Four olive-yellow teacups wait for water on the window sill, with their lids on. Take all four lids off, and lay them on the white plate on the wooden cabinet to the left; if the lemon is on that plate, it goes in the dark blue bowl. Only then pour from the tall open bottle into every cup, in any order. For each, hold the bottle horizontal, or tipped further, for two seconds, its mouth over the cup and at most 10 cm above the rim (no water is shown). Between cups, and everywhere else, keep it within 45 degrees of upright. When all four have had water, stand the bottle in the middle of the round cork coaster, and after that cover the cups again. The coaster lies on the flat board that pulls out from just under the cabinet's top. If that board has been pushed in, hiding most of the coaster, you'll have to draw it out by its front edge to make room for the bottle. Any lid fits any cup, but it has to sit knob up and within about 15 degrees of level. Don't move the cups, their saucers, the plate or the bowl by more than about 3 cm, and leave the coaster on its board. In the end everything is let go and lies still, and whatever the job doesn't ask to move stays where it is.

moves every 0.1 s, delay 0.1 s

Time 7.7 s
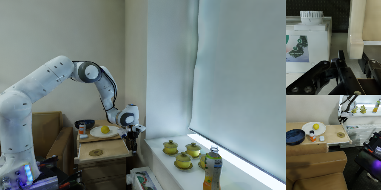C508 R486650532500600500471500596026e427504470

R493491494
R493491497
R493492499
R494492499
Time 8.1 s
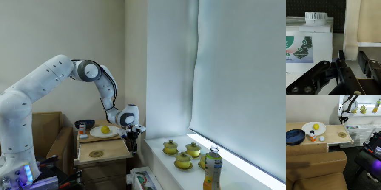C508 R486649529500600500471501596027e427503469

R494492499
R494493499
R496495500
R497497500
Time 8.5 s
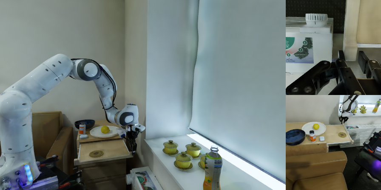C508 R485648529500600500471500596027e427501469

hold
hold
hold
R502502500
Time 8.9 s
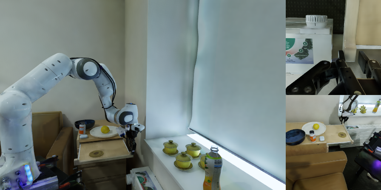C508 R484647529500600500471500596027e427500469

R502502500
R502502500
R502502500
R501502500
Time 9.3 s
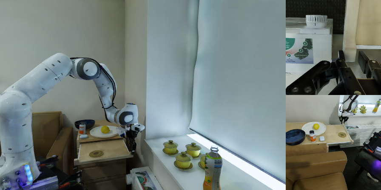C508 R484647529500600500470500595027e427500468

R501502501
R501502501
R501501501500500500540
R501501501500500500540
R501495501500500500540
R501489501500500500540
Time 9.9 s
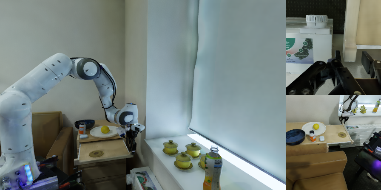C508 R484647529500600500470500595042e427500468

R498475504500501500538
R495460507500501499530
R482452519500501498522
R468449528499501498513
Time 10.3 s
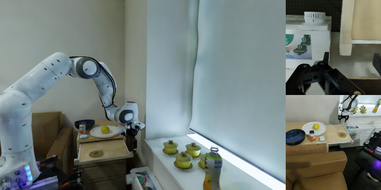C508 R485642532501600502470499595076e425498468

R450453542499502497500
R438458553498503496500
R432462558498504494500
R432466559498504493500
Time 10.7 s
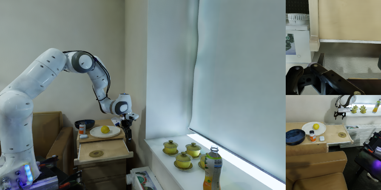C508 R473630547505600505469497595085e417491471

R436467558498505492500
R440467557499505492500
R444467559499505491500
R447467561499505491500
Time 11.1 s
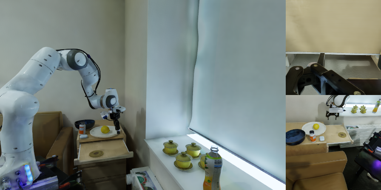C508 R452622567512599506470497595085e404488478

R448468563499505491500
R448470566499505491500
R453477563499505492500
R459485559499505493500
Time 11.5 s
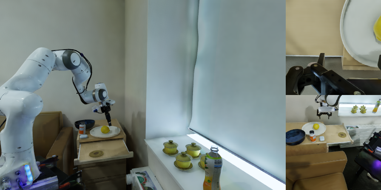C508 R433612586519598508471498596085e393489483

R471499547499505494500
R482509537499504495500
R494518523499504496500
R501521514498503497500
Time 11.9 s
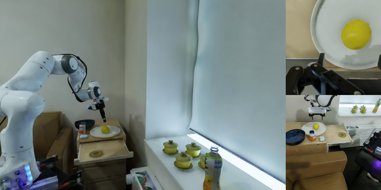C508 R422610599522597508473498596085e387494489

R504516508498503497500
R503508506499503497500
R501501505499503497500
R500497505499503498500
